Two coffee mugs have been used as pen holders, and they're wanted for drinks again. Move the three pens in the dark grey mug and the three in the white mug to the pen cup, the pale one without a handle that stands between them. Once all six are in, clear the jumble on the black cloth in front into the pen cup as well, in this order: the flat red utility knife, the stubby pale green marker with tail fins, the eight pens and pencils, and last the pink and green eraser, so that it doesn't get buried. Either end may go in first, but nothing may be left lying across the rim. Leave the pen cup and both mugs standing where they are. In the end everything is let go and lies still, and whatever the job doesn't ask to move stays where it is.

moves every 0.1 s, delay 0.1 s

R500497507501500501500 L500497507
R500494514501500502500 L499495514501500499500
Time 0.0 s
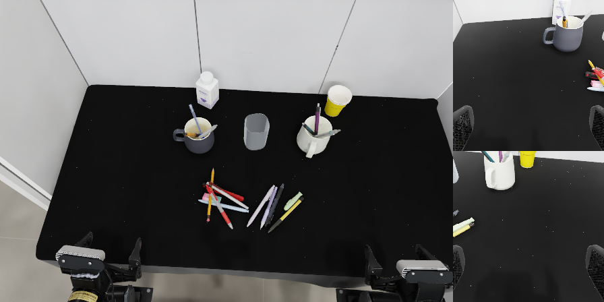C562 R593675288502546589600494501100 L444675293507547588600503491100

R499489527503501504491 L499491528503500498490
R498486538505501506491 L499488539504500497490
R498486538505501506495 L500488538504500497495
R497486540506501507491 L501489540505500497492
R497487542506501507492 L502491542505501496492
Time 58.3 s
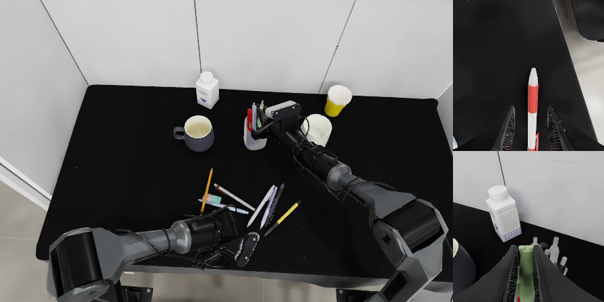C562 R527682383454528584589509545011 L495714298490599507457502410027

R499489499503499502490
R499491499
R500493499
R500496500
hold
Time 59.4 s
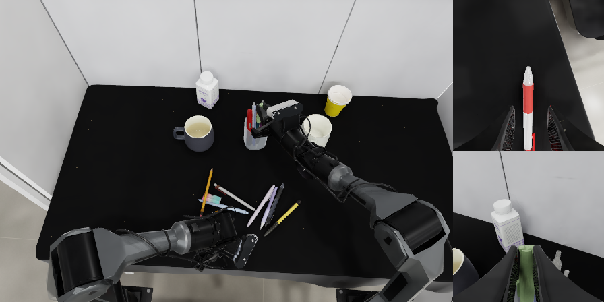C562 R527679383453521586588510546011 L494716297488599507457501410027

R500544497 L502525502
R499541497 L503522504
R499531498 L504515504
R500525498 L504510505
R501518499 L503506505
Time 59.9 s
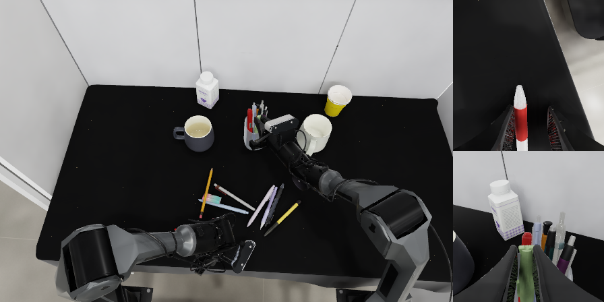C562 R526692382452519586588511547011 L493724296488599506455500411027

R501513499 L504506505
R501511499498500500514 L503506505501500499473
R501510499498500500512 L504506505501500499473
R501511499498501500506 L501506503501500500487
R501512499 L500506501500500500492
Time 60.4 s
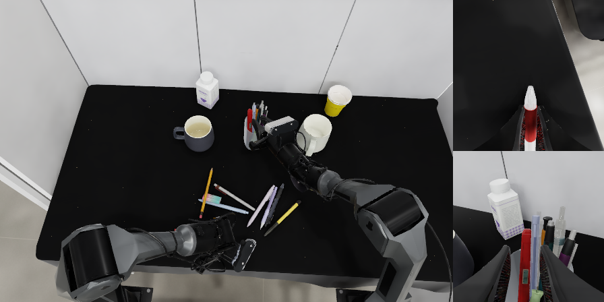C562 R526693382452518586588512546022 L494724297489599507455502411009

R501510499 L500506501500500500492
R501506499 L500506501500500500492
R500502500 L500506501
L500506501
R502498496 L500506501
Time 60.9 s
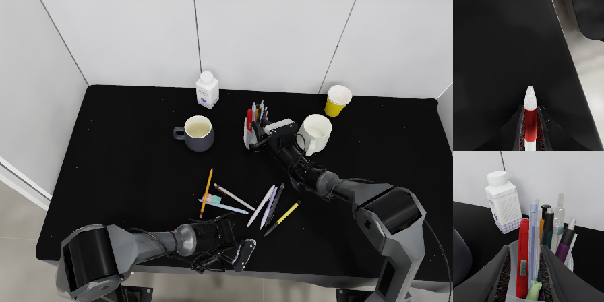C562 R527695381453520586588513546022 L494724297489599507455502411009

R504495492 L500506501
R509492485498500500500 L500501501
R512486479498500500500 L500496501
R514489476492501502500 L501485503500499500492
R514496476486502503500 L501475504501497499492
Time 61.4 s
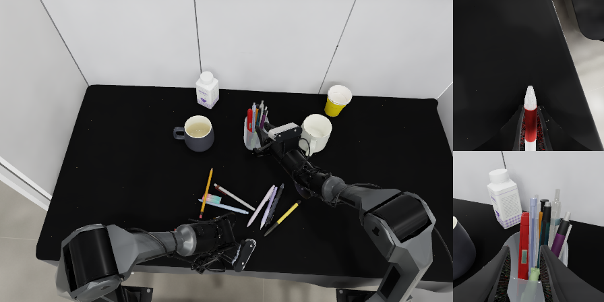C562 R529694376453522585588513545022 L494724297489599507455502411009

R513505477480503504500 L504467512503493495492
R512510477476504504500 L507464519505488491492
R512512477475506504500 L510465527506484488492
R512512477474506504500 L511467531507481486492
R512512477474507504500 L511467534507480485492
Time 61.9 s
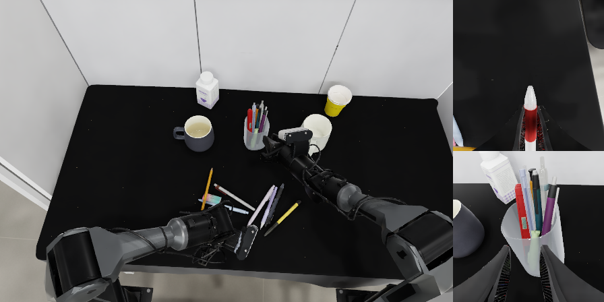C562 R534695367456541579589529535022 L496714302496599511466509407009

R512512477474508504500 L512467535508479484492
R512510477476509502500 L513466537508479483492
R512507478477509502500 L515465538509480482492
R512506479477510502500 L516464539509480481492
R512506479477511502500 L516463539510481481492
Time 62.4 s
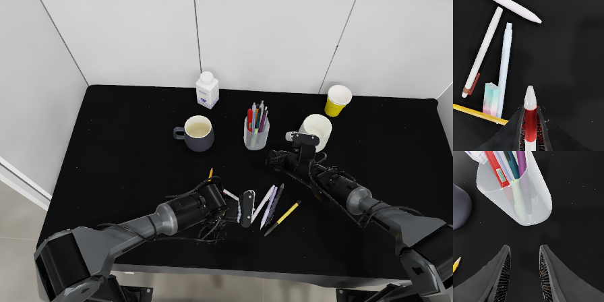C562 R539701358462565566590541511022 L500704316509598520495520402009

R509503485485508501500 L512471528507486486492
R508502485485507501500 L512470529507487485492
R509502484483508502500 L512468533508486484492
R507501487486506501500 L511472527507488486492
R508502485485507501500 L511470529508488485492
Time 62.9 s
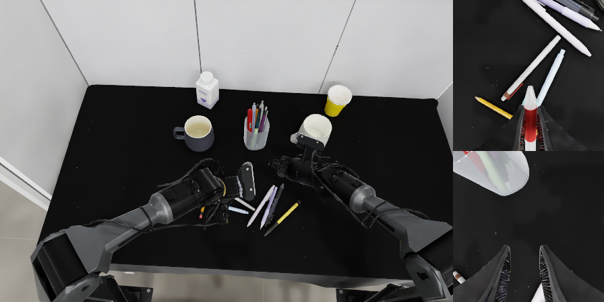C562 R542705350467579552590543491022 L504695327520593530518526405009

R511503484483509501500 L512467533508487483492
R510501488486508501500 L511470529507489485492
R511502486485509501500 L512469531507488484492
R511503485483510500500 L512468533508487483492
R510502487486509500500 L511472528507489485492
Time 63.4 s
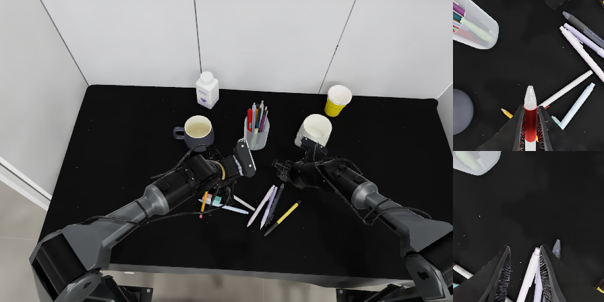C562 R544707345471588538588541474022 L507687337530586540537528411009

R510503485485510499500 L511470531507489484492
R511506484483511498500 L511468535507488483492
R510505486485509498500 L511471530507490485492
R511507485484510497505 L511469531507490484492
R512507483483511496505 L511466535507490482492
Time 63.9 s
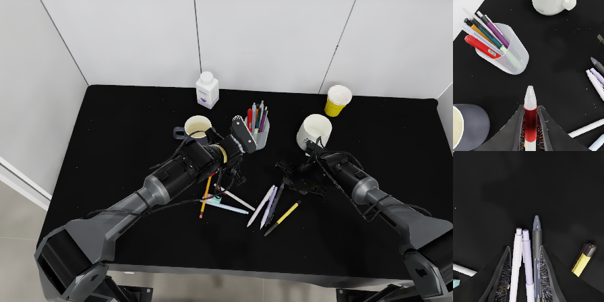C562 R547708339476594524583533456024 L511679347538577550554526420009

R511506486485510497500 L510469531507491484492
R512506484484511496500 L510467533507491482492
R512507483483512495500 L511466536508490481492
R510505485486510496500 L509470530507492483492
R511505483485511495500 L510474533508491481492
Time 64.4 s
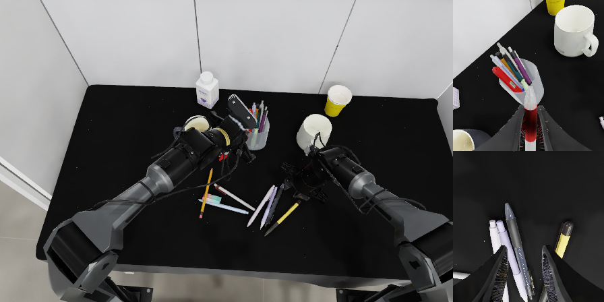C562 R550711334482598510577520440027 L516671359545566560567518428009

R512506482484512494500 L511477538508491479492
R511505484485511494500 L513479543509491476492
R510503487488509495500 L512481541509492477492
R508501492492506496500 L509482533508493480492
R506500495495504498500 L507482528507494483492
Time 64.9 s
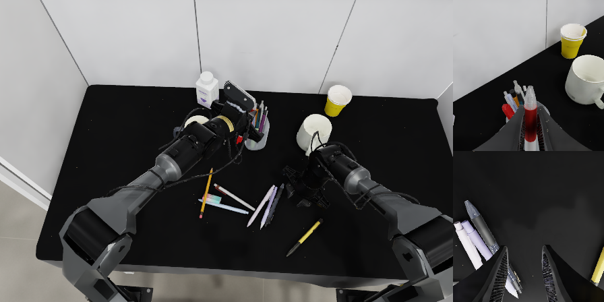C562 R552713328487599496570506429027 L520669373552550569578505437009

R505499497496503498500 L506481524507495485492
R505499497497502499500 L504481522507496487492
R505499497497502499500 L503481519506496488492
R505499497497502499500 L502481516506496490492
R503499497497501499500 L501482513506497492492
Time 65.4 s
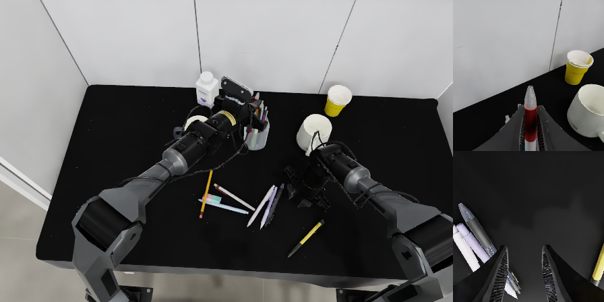C562 R553714328488599494568504427027 L523669380555540573581495442009

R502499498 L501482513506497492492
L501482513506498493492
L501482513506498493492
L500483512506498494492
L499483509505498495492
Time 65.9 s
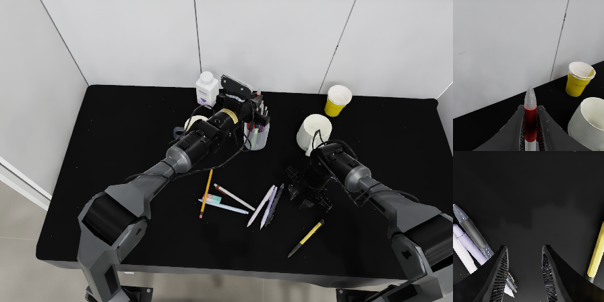C562 R554713327489599492568502427027 L524669384555535576582491444009

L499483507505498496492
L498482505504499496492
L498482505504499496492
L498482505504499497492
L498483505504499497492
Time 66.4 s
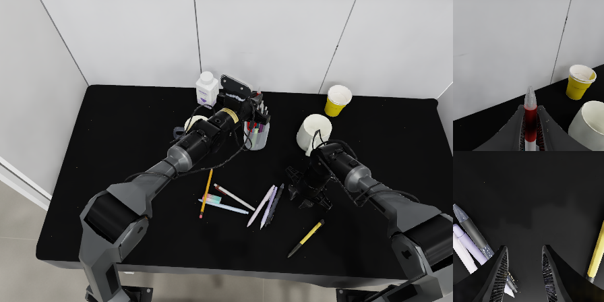C562 R554713327489599492568502427027 L525669385555533576582490444009

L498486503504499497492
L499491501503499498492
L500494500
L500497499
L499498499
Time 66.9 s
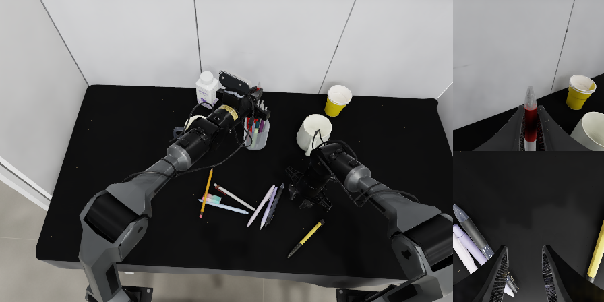C562 R554713327489599492568502427027 L524665386556529578583489445009

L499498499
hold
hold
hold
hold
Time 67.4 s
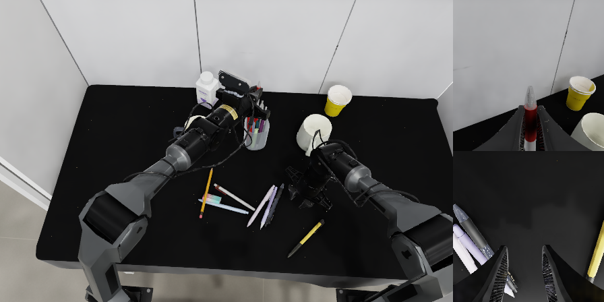C562 R554713327489599492568502427027 L524665386556529578583490445009

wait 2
R506500494 L506501501499500499492
R513500487 L512501502498501498492
R522501477500499499506 L515507503497501497506
R528500471501498500506 L517517502497501498500
R525500475 L515522501496501499500
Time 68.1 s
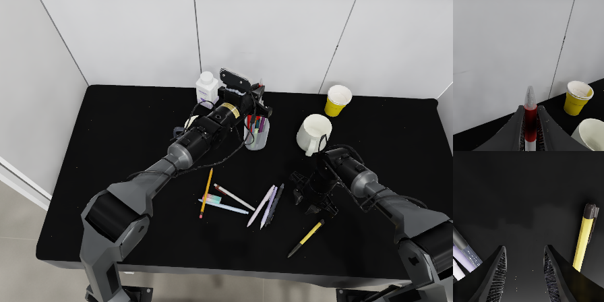C562 R558714322489599490567500426031 L526664387557528578582488444009

R523504477 L513532500497501498508
R522509478 L512540498
R516508485 L509534498
R507515492502499500500 L509538498
R501522498 L509540498
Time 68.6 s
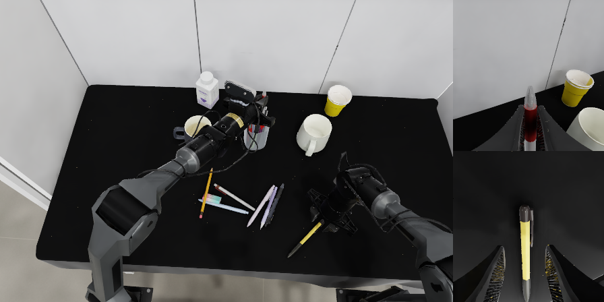C562 R568716312490599489568499427032 L529675386557528577582485444009

R500524500 L509541498
R499523500 L507541498
R499517501 L506533498
R499512501 L505525498
R499507500 L505516498
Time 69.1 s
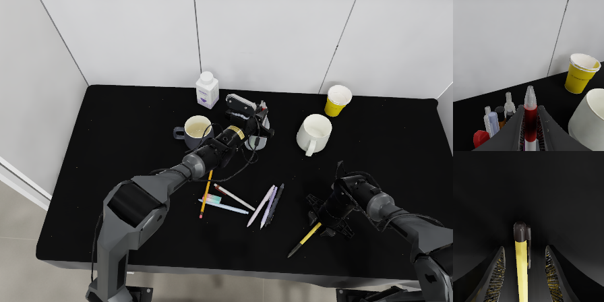C562 R568723311490599490568499426032 L530688386558528577582485444009

R500505500 L504511498
R500504499501498500468 L504509498499501501514
R500503499501498500468 L504508498499501501512
R500503499501499500483 L504509498498501501506
R500503498500499500492 L504509499
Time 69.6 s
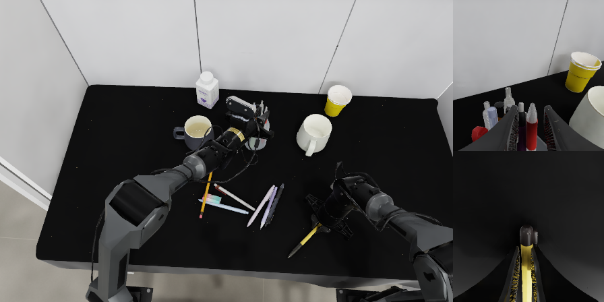C562 R568724312489599490568500427008 L530689386558528577582485444021

R500503498500499500492 L504508499
R500503498500499500492 L503505499
R500503499 L502501499
R500503499
R500503499 L498497497
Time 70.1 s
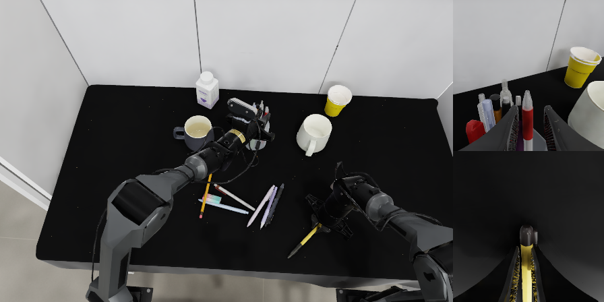C562 R568724312489599490568500427008 L531691386558529576581484444021

R500503499 L495495494
R500498498 L490491486499500500500
R501493498 L485487480498500499500
R500483500501499500492 L484489478492498498500
R499472502502498501492 L484495479487497497500
R494464510506495502492 L485503480482495496500
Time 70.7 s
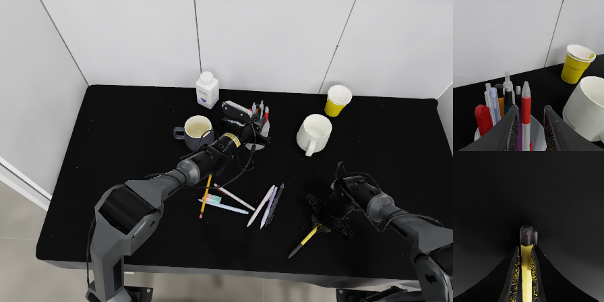C562 R567722312489599491568501427008 L527689380558532575581481445021

R491461517510492503492 L486509481478494495500
R488462524514488504492 L486512481477493496500
R486463528516486504492 L486512482477492495500
R490473521512489503492 L489508486484494497500
R489473522513489503492 L490508486484493497500
